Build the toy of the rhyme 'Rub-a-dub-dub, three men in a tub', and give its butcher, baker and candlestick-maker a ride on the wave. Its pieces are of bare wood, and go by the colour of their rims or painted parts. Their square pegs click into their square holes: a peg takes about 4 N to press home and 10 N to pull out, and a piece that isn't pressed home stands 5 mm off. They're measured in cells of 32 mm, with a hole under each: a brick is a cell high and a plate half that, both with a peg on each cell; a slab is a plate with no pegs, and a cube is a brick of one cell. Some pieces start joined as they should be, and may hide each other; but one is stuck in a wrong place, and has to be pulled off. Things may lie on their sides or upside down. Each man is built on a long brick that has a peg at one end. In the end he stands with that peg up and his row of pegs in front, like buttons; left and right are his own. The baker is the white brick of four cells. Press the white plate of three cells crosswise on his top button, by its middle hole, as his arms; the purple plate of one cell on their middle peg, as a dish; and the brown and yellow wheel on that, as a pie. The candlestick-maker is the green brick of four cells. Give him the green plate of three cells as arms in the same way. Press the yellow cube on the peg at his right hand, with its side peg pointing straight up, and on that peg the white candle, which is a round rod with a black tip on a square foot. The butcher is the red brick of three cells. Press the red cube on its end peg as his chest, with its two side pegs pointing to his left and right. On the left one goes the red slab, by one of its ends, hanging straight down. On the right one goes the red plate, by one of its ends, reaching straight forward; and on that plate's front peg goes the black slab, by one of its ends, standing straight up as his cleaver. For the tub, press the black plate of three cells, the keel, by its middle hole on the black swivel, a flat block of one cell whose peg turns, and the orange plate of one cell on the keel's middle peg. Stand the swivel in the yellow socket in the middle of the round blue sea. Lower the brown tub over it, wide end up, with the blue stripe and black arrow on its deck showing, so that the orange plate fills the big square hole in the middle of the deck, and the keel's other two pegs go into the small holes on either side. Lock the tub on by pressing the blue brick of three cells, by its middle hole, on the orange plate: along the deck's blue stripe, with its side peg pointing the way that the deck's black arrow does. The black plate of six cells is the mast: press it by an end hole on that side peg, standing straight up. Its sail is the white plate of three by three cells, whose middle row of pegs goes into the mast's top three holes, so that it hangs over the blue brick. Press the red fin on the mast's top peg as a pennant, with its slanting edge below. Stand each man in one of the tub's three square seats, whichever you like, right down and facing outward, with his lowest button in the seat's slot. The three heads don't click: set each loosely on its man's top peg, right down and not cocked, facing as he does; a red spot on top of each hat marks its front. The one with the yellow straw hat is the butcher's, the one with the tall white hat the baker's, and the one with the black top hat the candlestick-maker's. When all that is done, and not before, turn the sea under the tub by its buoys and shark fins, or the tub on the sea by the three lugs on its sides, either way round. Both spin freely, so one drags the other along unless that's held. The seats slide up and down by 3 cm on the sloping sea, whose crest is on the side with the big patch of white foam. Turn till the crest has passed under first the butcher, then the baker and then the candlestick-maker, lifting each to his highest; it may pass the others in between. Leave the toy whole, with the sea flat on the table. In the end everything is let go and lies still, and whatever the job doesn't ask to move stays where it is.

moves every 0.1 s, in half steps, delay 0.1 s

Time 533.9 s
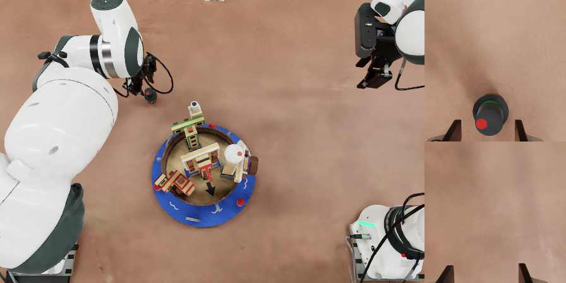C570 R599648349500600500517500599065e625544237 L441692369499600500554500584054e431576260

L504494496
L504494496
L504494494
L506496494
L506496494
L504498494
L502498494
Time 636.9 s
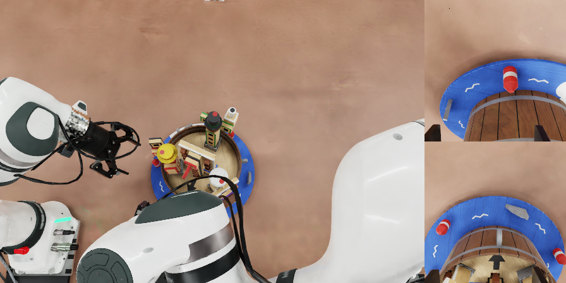C570 R477660261507597523407498536088e585558265 L441680300554582481532501595087e368547233

R502498502
R502498502
R502498502
R502498502
R502498502
R502498502
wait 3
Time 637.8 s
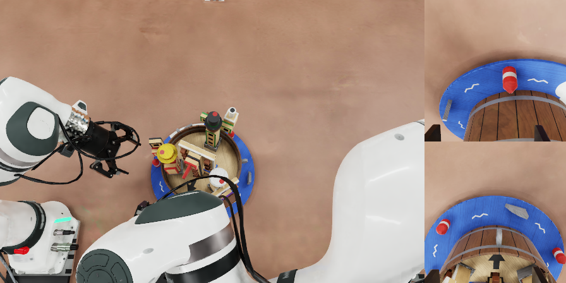C570 R477659261507597523407498536088e585558265 L441680300554582482532500595087e369547233

hold
hold
hold
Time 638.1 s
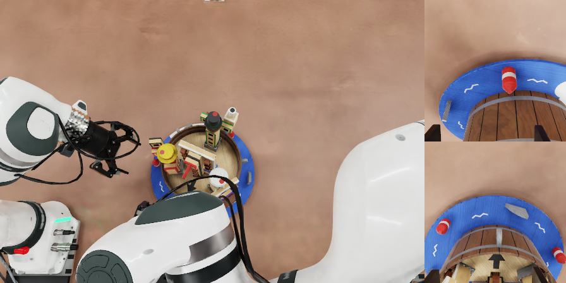C570 R477659261507597524407498536088e585557264 L441680300554582482532500595087e369547233

done
